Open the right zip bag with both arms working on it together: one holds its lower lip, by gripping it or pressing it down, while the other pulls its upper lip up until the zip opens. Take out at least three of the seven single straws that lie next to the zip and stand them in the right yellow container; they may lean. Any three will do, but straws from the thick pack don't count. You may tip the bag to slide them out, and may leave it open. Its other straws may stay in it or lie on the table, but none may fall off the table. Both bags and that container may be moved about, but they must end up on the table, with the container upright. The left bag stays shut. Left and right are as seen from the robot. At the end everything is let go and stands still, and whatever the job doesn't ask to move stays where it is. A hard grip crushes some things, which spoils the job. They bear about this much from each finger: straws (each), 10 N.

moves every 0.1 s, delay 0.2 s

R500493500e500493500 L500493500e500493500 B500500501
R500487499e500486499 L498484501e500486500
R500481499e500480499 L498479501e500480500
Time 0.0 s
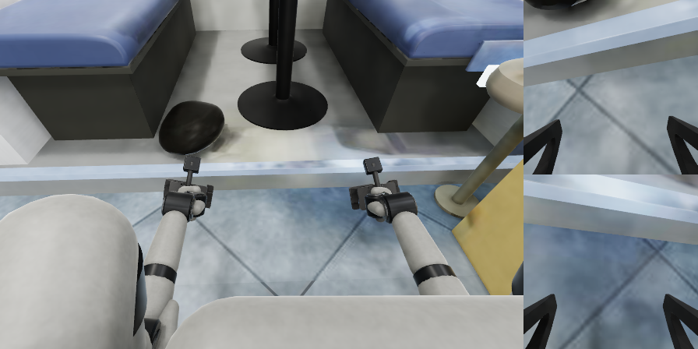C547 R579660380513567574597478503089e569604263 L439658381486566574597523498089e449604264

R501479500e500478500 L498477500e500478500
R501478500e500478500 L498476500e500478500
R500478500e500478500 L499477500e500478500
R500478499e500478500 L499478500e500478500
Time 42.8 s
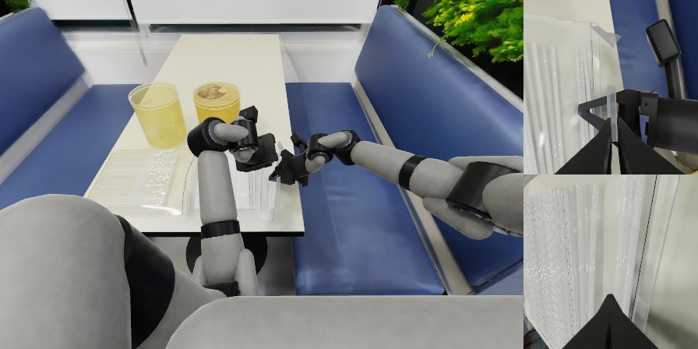C547 R501639375432568526571570502000e570567299 L501616371545572552588454488005e479603275

R514502498e507490500 L492500501
R512503499e505489501 L487500501
R510504501 L483500501
R508504501 L481500501
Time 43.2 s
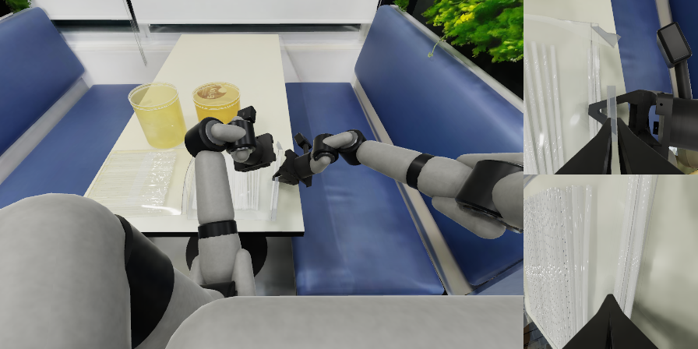C547 R502638374431567526570571503000e571565299 L500616371546572552588454487005e477603275

R505503499 L487500501
R503501500 L489500500
R502501500 L488500500
L487500500
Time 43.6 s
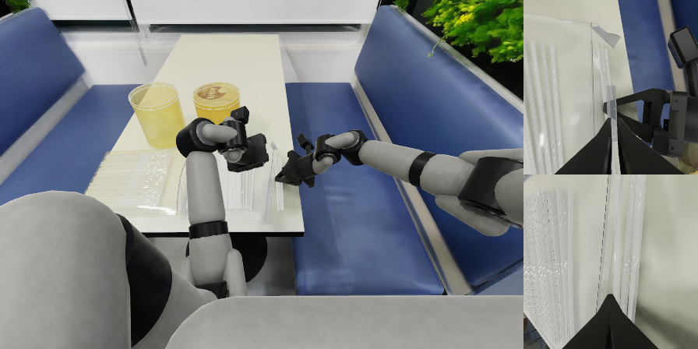C547 R504639374432568526571570502000e572564299 L496617371545572552588454488005e474603275

Re499492502 L486500501
Re499491502 L487500501
R502499500 L489500501
R500498500 L493500500
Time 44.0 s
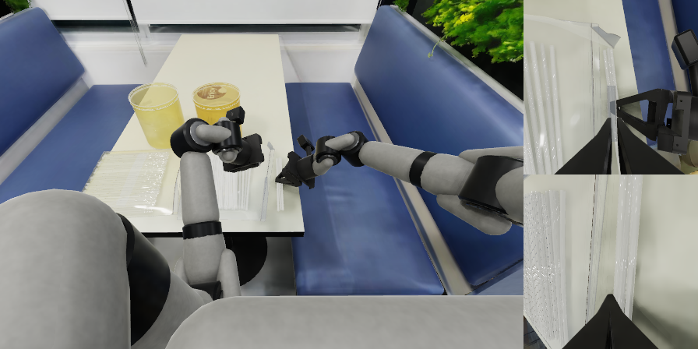C547 R505640374432569526571570502000e571563299 L493617371545572553588454488005e472603275

L495500500
R499498500 L495499500
R500498501 L495500500
L496500500
L496500500
L497499500
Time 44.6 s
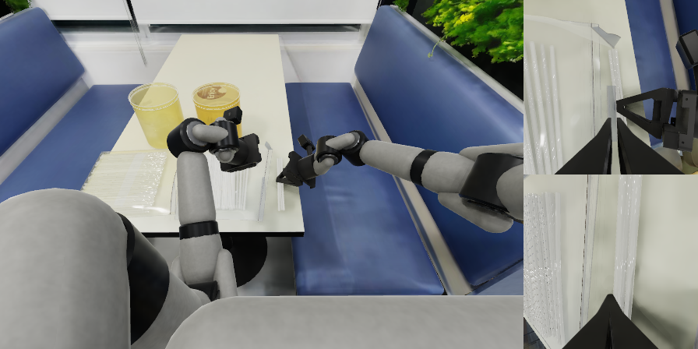C547 R505640374432569526572570502000e571562300 L492617371545572553588454488005e471603275

L497499500
hold
hold
hold
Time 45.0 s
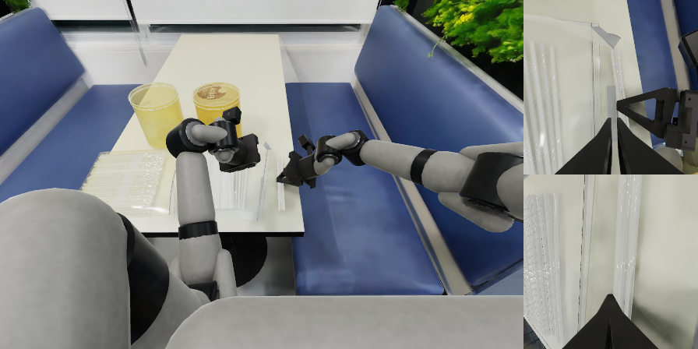C547 R505640374432569526572570502000e572562300 L491617371544572553588455488005e471603275

hold
R499490500500500501500 L500499500500500500532
R497481501500500502500 L500499500500500500532
R510474503503505506500 L500499500500500500524
R524472505505510508500 L501498500500500500505
R530484503504509505500 L501498500
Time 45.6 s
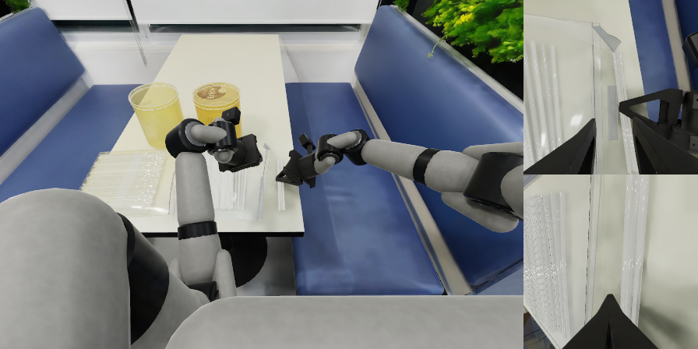C547 R504634374429564528567574501000e575561298 L491617371544573553588455488035e471603275

R531489500503509504500 L499491502505498499500
R528482499504510507500e530491481 L497484505511495499500
R520480500504508507500 L496486503510495499500
R526482502505509506500 L511497503504497503500e514502494
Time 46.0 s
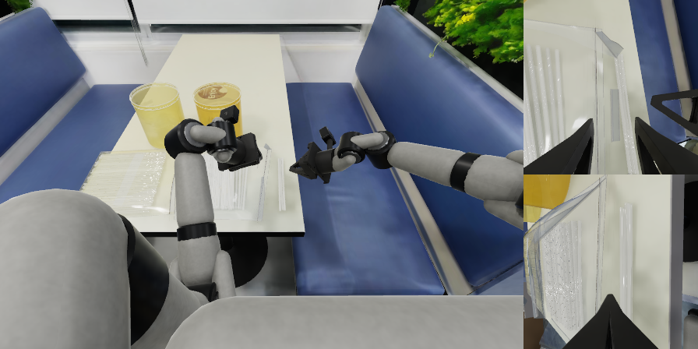C547 R517627375429556543560580496000e588559291 L489613373542567561589455489035e472604274

R526477502506510509500 L521501507502497507500e523498500
R521481500504507507500 L525496507503499504500
R526483501504509506500 L521496508503498505500
R527477503505510509500e521500477 L520502509501496509500
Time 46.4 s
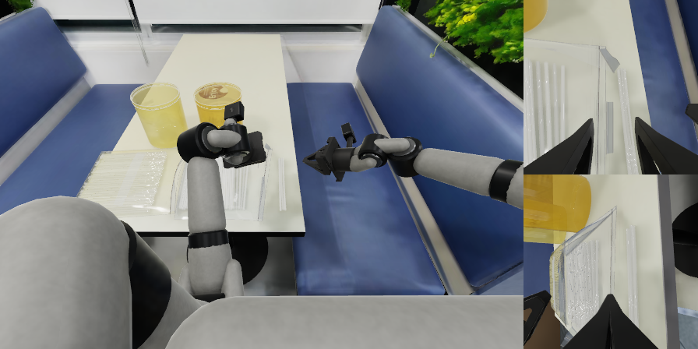C547 R526621376430548553553584495000e596556285 L496612375536567565592462488035e476605272

R521480501504508507500e517503480 L522501507501498506500e523494502
R525484500504509506500 L516504511497499506500
R525482497504509508500 L511513516493499509500
R522482500504508507500 L510510515494500508500
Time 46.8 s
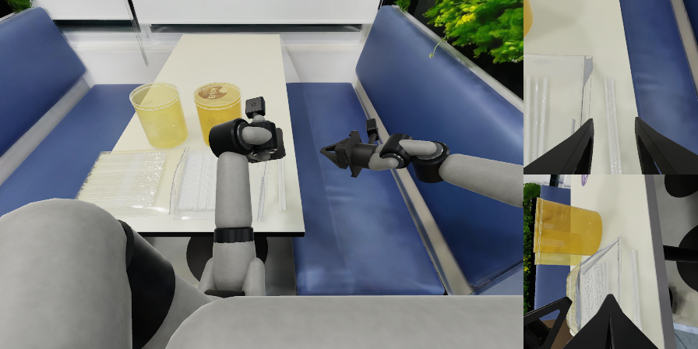C547 R535614377434537565544590494000e602556278 L502615378525571566596472493035e482602275

R512488502503504503500e507503489 L510505518494500509500
R500494500e503509494 L511511521492500512500
R494498497 L516514523490501513500
R495501496 L513509523492500512500
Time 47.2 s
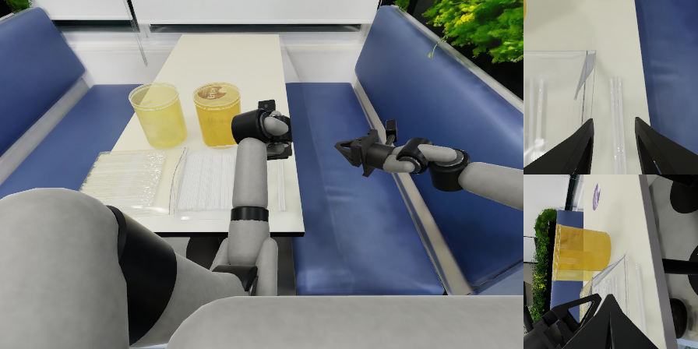C547 R542608378437529572537593496000e606555273 L505623384513581556599487495035e486595283

R496498498 L511501517495500508500
R496497499 L508501510496501503500
R497497499e500509496 L503507506495500500500e512482510
R498498499e500511495 L502510504495500500500e512482509
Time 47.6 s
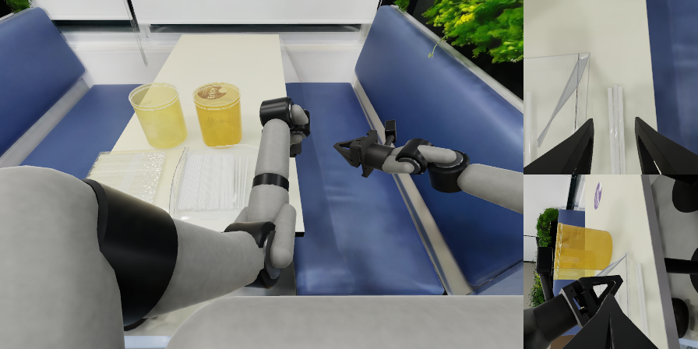C547 R542610377436530571537593495000e606557273 L508628390503588548600499496035e491585292

R498501498 L507506504496501499500
R500502498 L508502505497501499500
R501498501 L504500505
R501496502 L504501504498501500500
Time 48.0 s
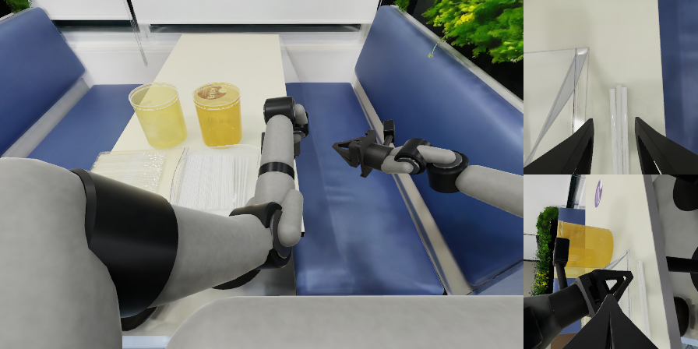C547 R541610377436530571537593495000e606559272 L507633391502591541600500496035e493580295

R501498501e500510496 L504503503497501499500e505484507
Re500511495 L504501504498501499500e506483508
R498501498 L507496504
R499502498 L507496502
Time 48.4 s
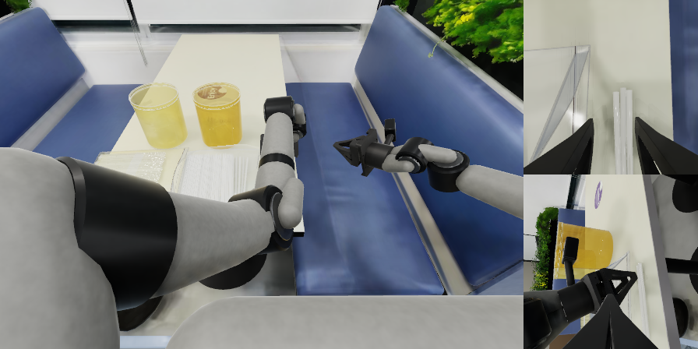C547 R541609378437529572537593495000e606561271 L506636392501593537600500497035e494576298

R501497501 L504496502
R501496502 L504497502
R501498501 L504497501
L503496501
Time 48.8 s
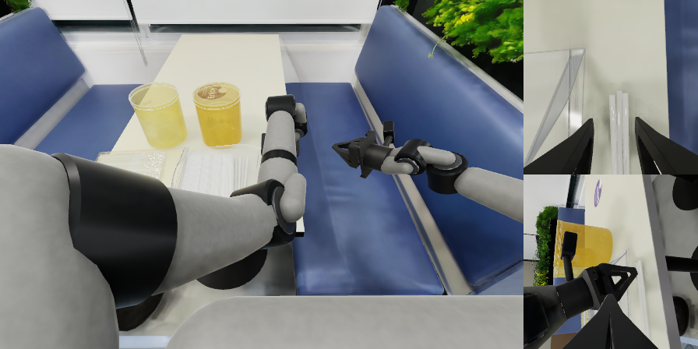C547 R541610377436530571537593495000e606562271 L508636392502593537600499496035e495574299

L503497501
R500498500 L501498500
R500498500 L501497501
hold
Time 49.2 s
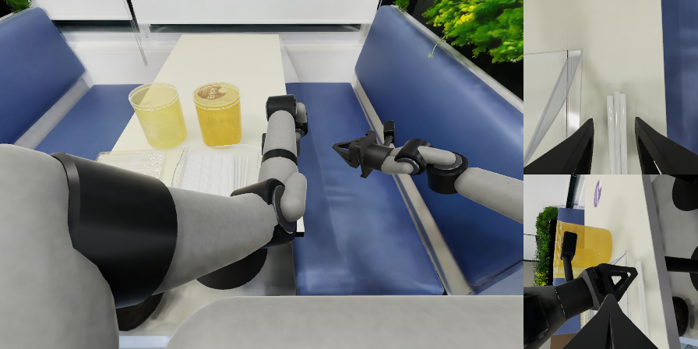C547 R541610377436530571537593495000e606562271 L508636392503593537600499496035e495574299

hold
L501498501
R501498500 L500498500
hold
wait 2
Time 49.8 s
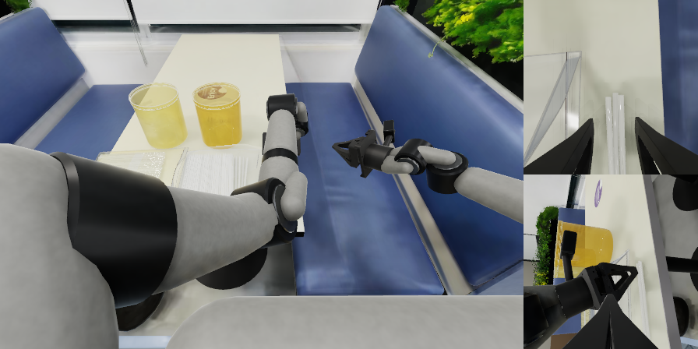C547 R541610377436529571537593495000e606562271 L509636393503593538600499496035e495573299

hold
L501504501
L502509502
L502510501
L501505502
L499501503
L498502501
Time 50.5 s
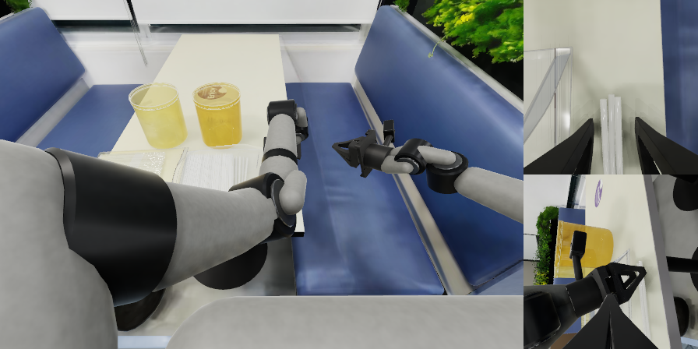C547 R541610377436529571537593495000e606562271 L510640393504593537600497495035e494572300

L498503500
L497503500
L496502500
L496502499e499494502
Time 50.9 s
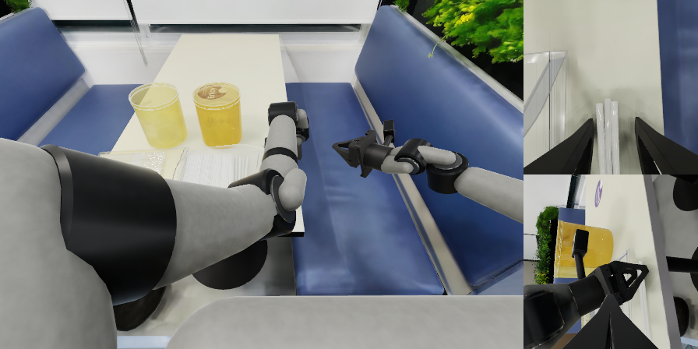C547 R541610377436530571537593495000e606562271 L510640393504592538600497495035e494571300

L496502499499500501482
L497501499499500501482e499494502
L501501499499500500490
hold
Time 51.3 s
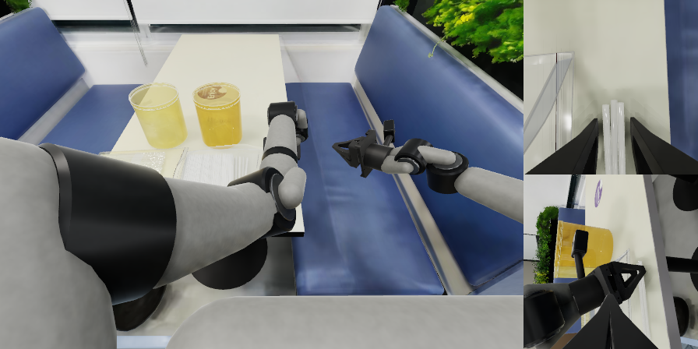C547 R541610377436530571537593495000e606562271 L509640393502593538600499496016e494570301

hold
hold
L500496499
L500491499
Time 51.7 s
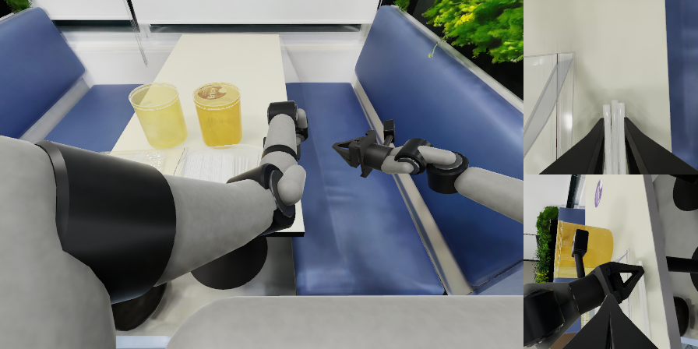C547 R541610377436530571537593495000e606562271 L509640393503593538600499496016e494570301

L500477498
L502462501
L503470503
L502486503
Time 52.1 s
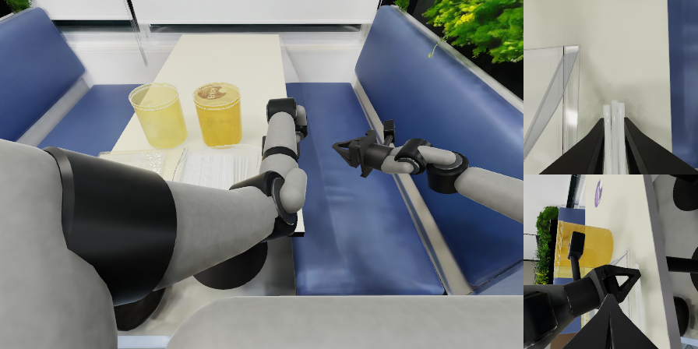C547 R541610377436530571537593495000e606562271 L509633393503593537600499496016e495572300

hold
hold
hold
hold
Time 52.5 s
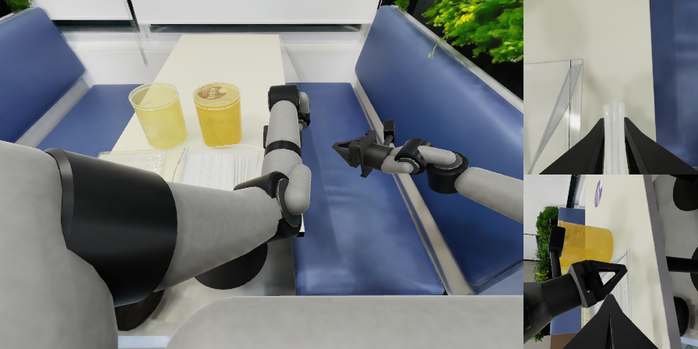C547 R541610377436530571537593495000e606562271 L509631393503593538600499496016e496572299

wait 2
L500498500
hold
L500498501
L500498501
hold
L499497501
L499497501
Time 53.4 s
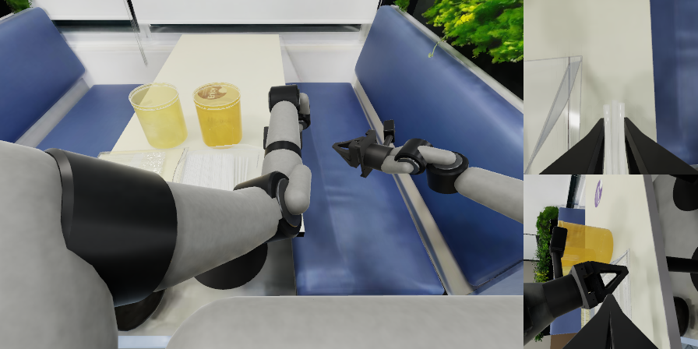C547 R541610377436530571537593495000e606562271 L509631393503593537600499496016e496573298

L498476502508500500500
L497454503515501499500
L495450502517501497500
L490459500515500498500
L487464499515500498500
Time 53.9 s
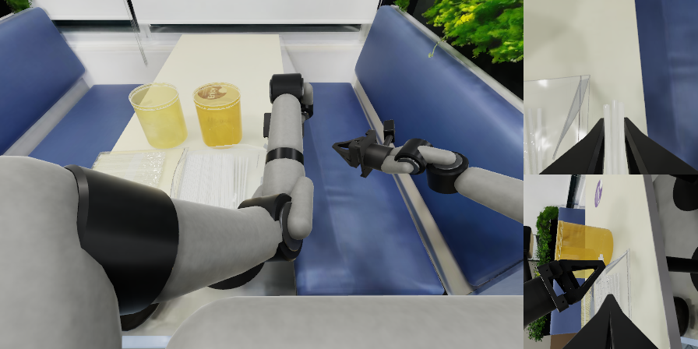C547 R541610377436530571537593495000e606562271 L509613396504584554600499494016e496580294

L489460501516501498500
L488458504517501498500
L487459505517501498500
L487461506517502498500
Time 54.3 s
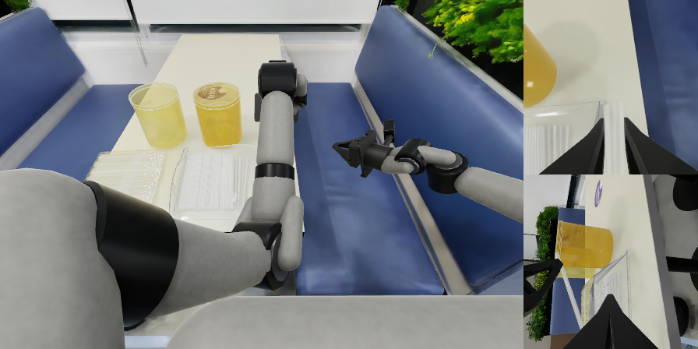C547 R541610377436530571537593495000e606562271 L503597397505570572600499494016e492587290

L486462506517502498500
L485464506517501498500
L485465506518501498500
L484468507517502498500
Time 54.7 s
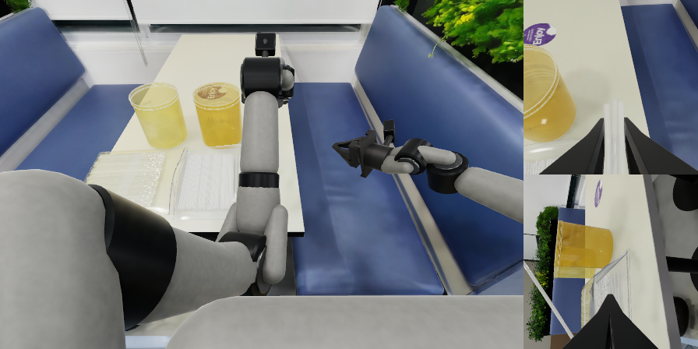C547 R541610377436530571537593495000e606562271 L497580400507549587600498493016e487591288

L482470507517502499500
L479471508517501498500
L479472508517501498500
L478476508517501498500
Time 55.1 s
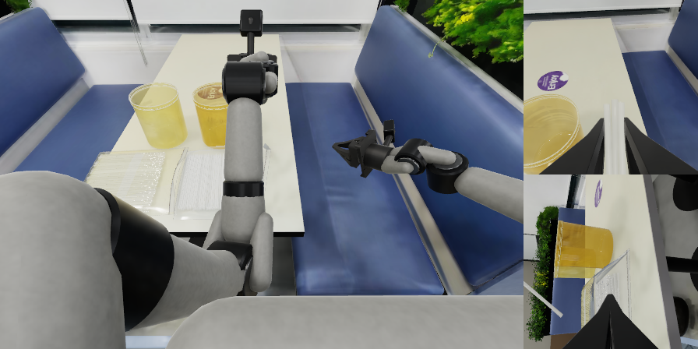C547 R541610377436530571537593495000e606562271 L490566404511525596599498490016e482594286

L479477508517502498500
L477480509517502498500
L477482510517502499500
L477487511516502499500
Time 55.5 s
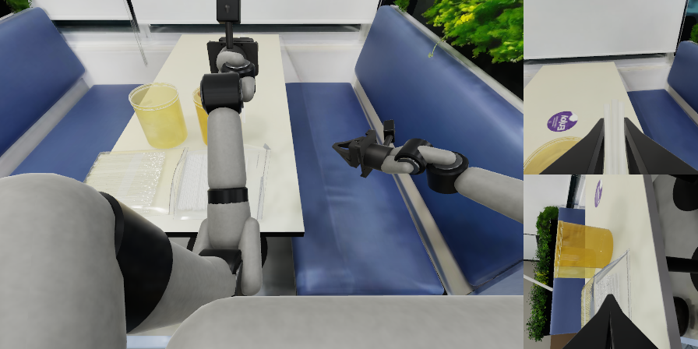C547 R541610377436530571537593495000e606562271 L479553408512496599599499488016e479596285

L477488511516501498500
L487493506509501498500
L490492506509502499500
L487489507511502499500
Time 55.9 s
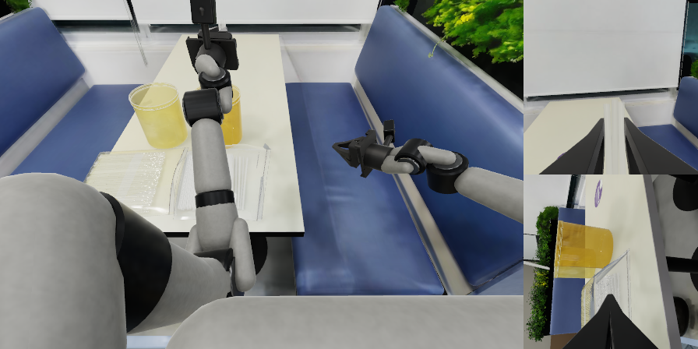C547 R541610377436530571537593495000e606562271 L471551412513478597599500487016e477596286

L482493508510500498500
L492496504506501499500
L495494503505502499500
L492493503506501499500
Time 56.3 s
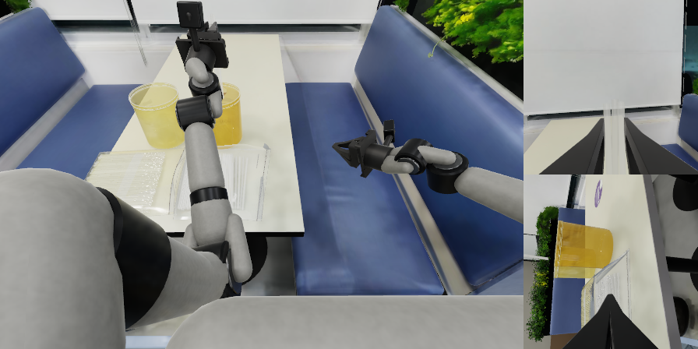C547 R541610377436530571537593495000e606562271 L467549414514468594599500486016e476594287

L490497504506500499500
L494498504505501499500
L494497503504501499500
L493495502504501500500
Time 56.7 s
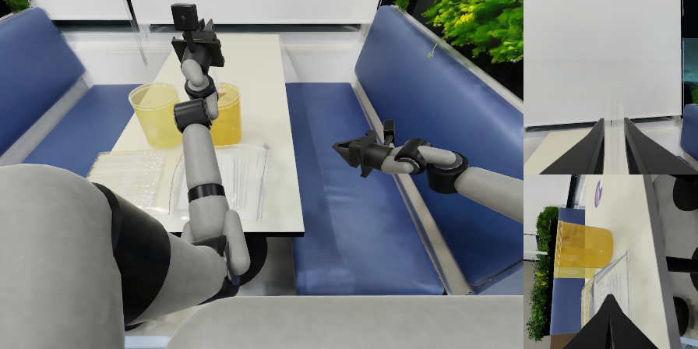C547 R541610377436530571537593495000e606562271 L464548416514460591599500485016e475593289

L493496502505501500500
L494497502504500499500
L498498501
L500496500
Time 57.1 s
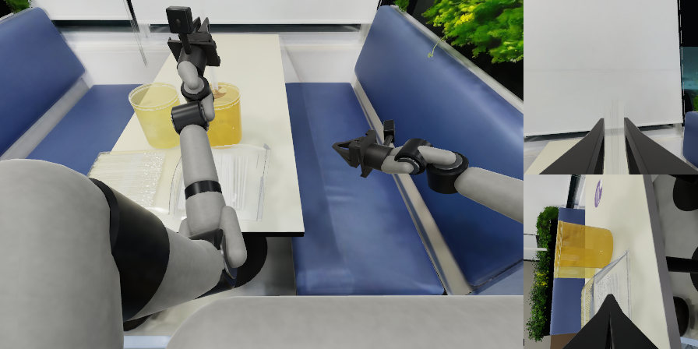C547 R541610377436530571537593495000e606562271 L461548416514456588599501485016e474592290

L499496500
L499496500
L499497500
hold
